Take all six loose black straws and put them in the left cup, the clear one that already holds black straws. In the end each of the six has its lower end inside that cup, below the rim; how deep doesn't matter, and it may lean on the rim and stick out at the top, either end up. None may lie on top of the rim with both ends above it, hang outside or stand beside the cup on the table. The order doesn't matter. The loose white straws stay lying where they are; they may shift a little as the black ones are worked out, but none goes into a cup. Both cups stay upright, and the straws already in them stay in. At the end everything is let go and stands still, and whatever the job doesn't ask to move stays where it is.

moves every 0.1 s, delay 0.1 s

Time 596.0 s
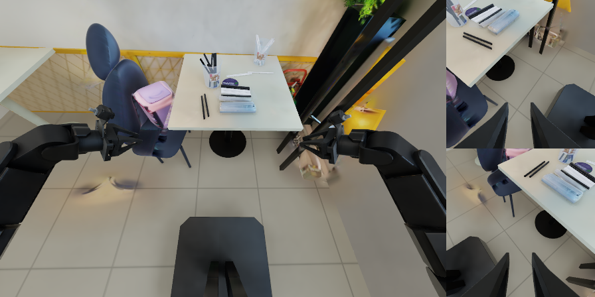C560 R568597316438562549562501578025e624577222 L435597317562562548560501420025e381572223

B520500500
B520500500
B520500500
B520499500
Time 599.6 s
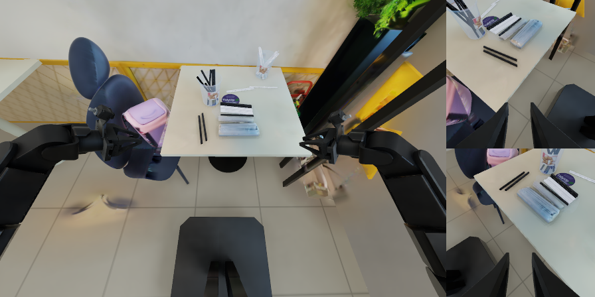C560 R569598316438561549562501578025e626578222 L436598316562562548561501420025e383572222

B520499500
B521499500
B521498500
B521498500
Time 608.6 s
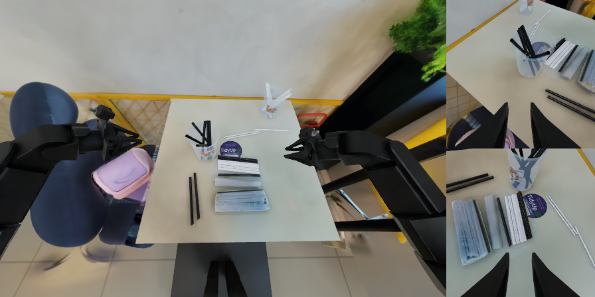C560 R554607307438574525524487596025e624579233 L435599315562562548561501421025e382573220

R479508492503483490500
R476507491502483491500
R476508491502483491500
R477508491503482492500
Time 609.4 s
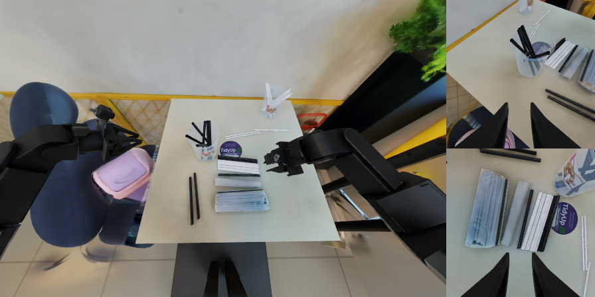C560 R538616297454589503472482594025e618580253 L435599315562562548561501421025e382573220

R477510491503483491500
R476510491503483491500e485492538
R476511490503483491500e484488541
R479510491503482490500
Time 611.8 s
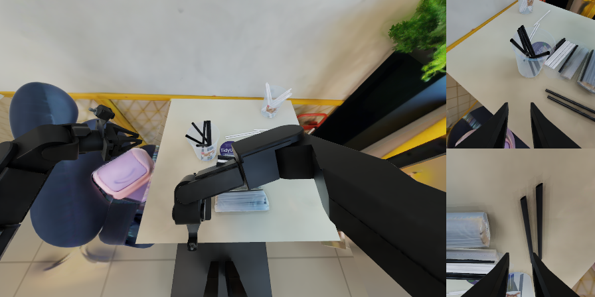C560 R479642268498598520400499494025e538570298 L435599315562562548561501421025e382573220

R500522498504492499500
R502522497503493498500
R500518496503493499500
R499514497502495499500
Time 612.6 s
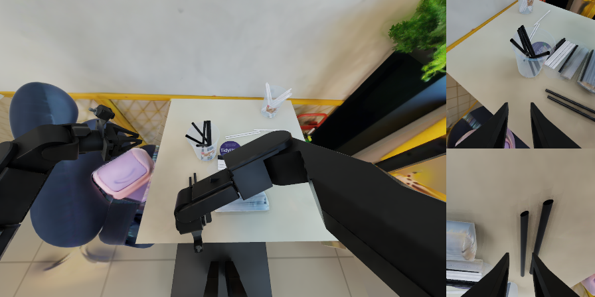C560 R479653268495596526402501480025e533573294 L435599315562562548561501421025e382573220

R502511495
R501507501
R502505504
R502503503
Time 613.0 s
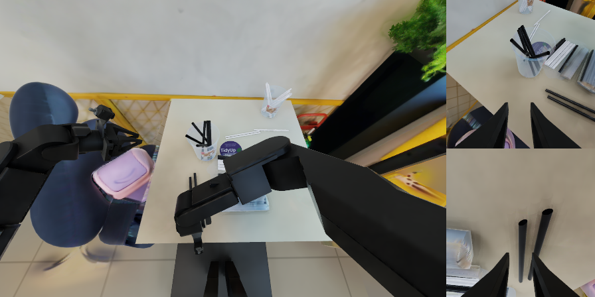C560 R479655267495597525402500481025e533575293 L435599315562562548561501421025e382573220

R502503503
R502503503
R501502502
hold
hold
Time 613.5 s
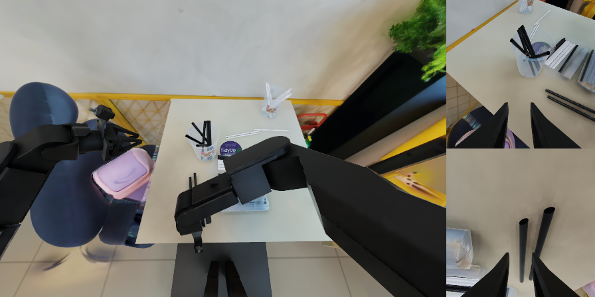C560 R479655268496597525402500481025e533575293 L435599315562562548561501421025e382573220

hold
R500503499500500500495
R499505499500500500495
R499507499
R500509498e501508494
R500508498e502510493
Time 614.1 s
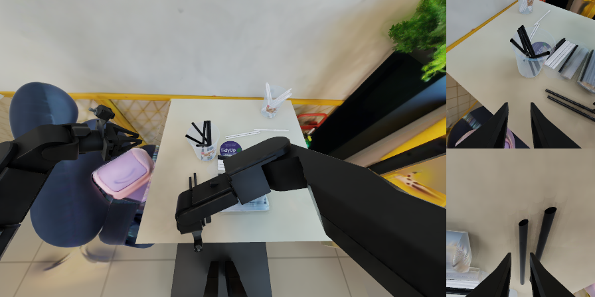C560 R479658268496596526402501481021e533576292 L435599315562562548561501421025e382573220

R500508494
R498506500
R499506503
R500507501
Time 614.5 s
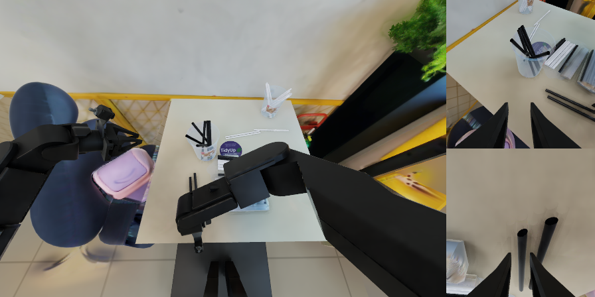C560 R478660268496597525402500482021e533578290 L435599315562562548561501421025e382573220

R501508500e502507494
R500506499e503509494
R500506494
R499504499
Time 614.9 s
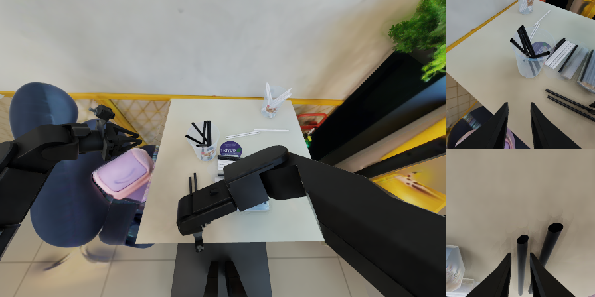C560 R478663267496597525402501481021e533580289 L435599315562562548561501421025e382573220

R500505502
R500506501
R500506500
R502507499e503508494
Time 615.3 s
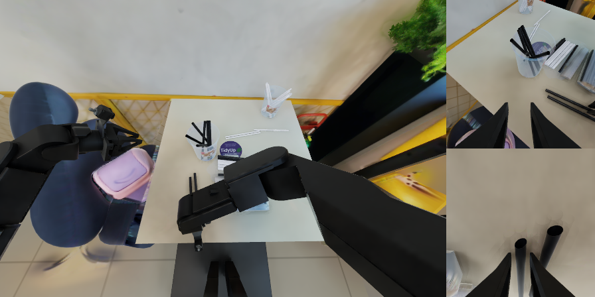C560 R478664268496597525402500482021e533580288 L435599315562562548561501421025e382573220

R500500500
R500500500500500500500
hold
R501500502
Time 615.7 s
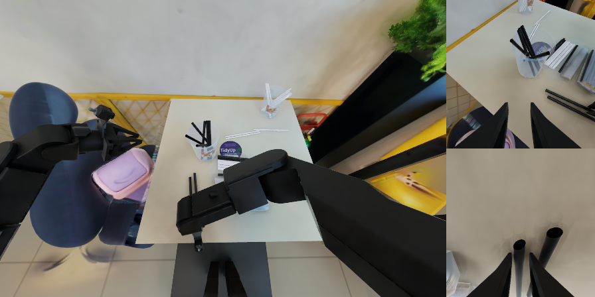C560 R477664267495596526402500480020e533581288 L435599315562562548561501421025e382573220

R501499502
R501499503
R501500502500500500480
R501500503500500500480
R501500503501500500492
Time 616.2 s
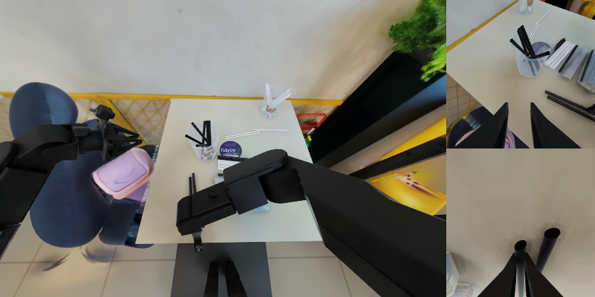C560 R477664267495597525402500480006e533581288 L435599315562562548561501421025e382573220

R502500503501500500495
R502501501500500500495
R501500502500500500495
R501500502
hold
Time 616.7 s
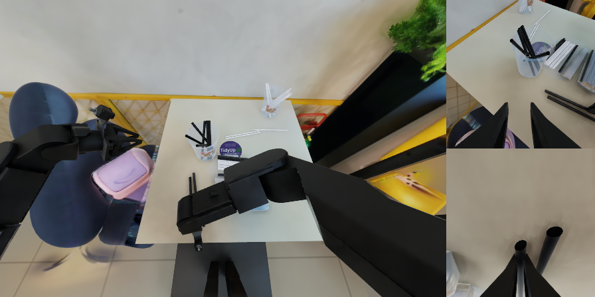C560 R478664268495596526402500480006e533581288 L435599315562562548561501421025e382573220

hold
R499500498
R499500498
R499500498
R499500498
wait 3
R499489499
R499477499
R496460499497503501495
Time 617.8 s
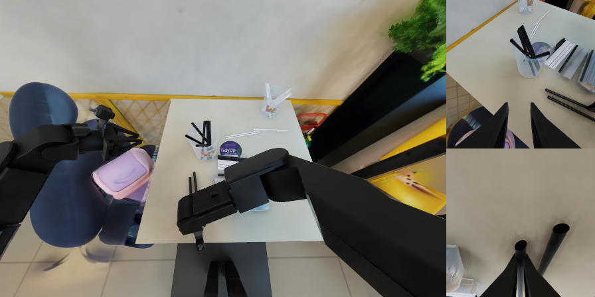C560 R479658268497596527402503479006e536582288 L435599315562562548561501421025e382573220

R494449501496505502495
R489444500493508504495e512500504
R489445493489510503495e499478520
R490443512496508501495
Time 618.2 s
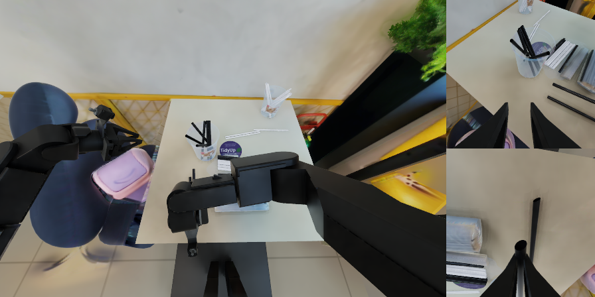C560 R477636265499599512400500492006e538575293 L435599315562562548561501421025e382573220

R491440519498507501495
R492463510e487456526 Le500501499
R493465502498501501495e489461519
R497479495496502499495e494482508 Le500501499
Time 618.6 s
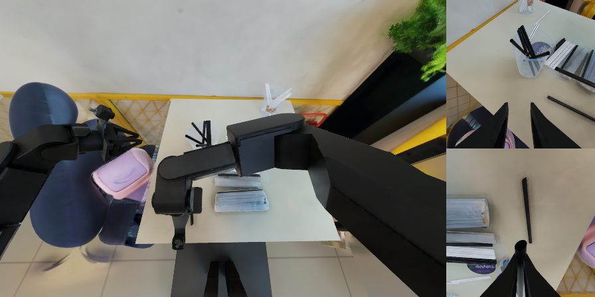C560 R476622268500600506400500500006e536562303 L435599315562562548561501421025e382573220

R494486507503498502495e497495502 Le500501499
R496499498e501511495 Le500501499
R494478496494505501495
R492455503490510502495
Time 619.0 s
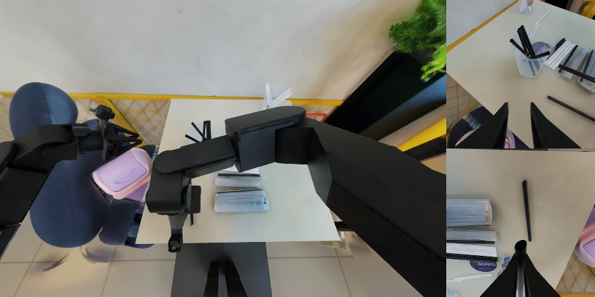C560 R475614267501600502400501502006e536554306 L435599315562562548561501421025e382573220

R490439521494511505495
R490443524491513506495
R493453522489513507495e520453516
R495463529489515508495e526459514
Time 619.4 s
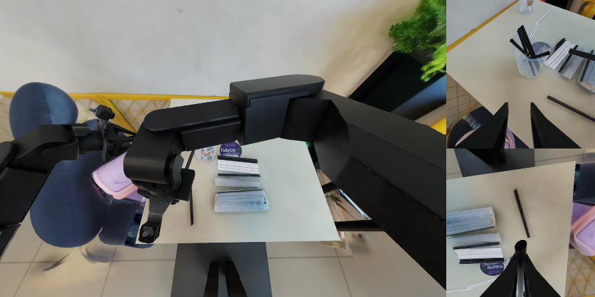C560 R471593273492599486402495519006e541541311 L435599315562562548561501421025e382573220

R496464538493515507495
R495472533490516508495
R495478532488516509495
R496481535488516509495e528501502
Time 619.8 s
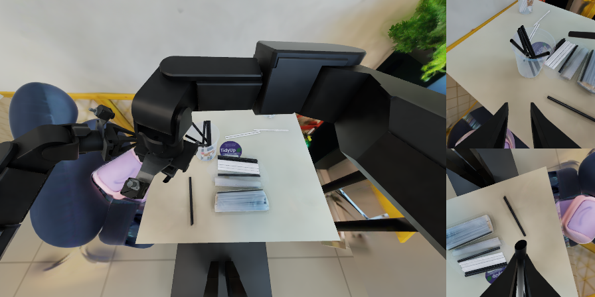C560 R470581285477594475408488538006e551534314 L435599315562562548561501421025e382573220

R496484534487516509495e526504500
R497487537489516509495
R496487537488516510495
R497493536487516509495
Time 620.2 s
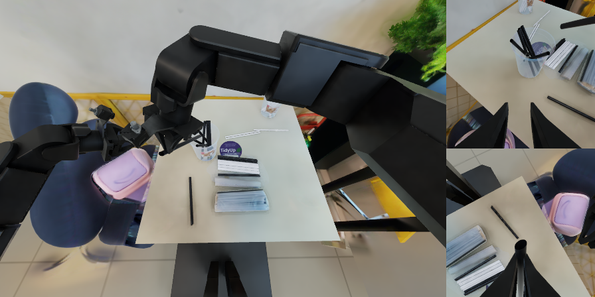C560 R469575295462586467418484554006e559536314 L435599315562562548561501421025e382573220

R497495537487517509495
R498495537488517510495
R499497538488516510495
R500498538487516510495
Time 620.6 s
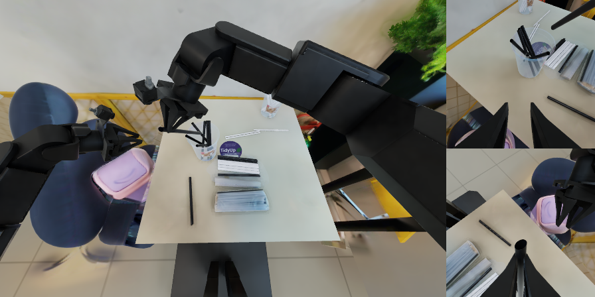C560 R467572309442572463434485573006e565543312 L435599315562562548561501421025e382573220

R499498539487516509495
R500498538487516509495
R500499539487516509495
R502502525492511506495
